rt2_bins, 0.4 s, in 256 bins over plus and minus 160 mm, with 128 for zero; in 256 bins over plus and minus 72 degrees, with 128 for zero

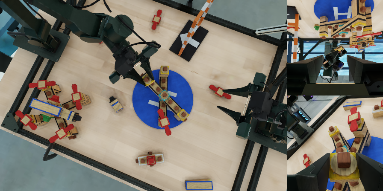R 21 -18 163, 38 83 -41, 67 -55 -49, 30. L 1 223 198, 0 -88 -48, 100 0 0, 49. Camera 158 31 766, -14 -7 -99, -38 93 -1

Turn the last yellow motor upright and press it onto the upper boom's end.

0 112 119 108 99 97 153 191 128 128 128 128 128 128 98
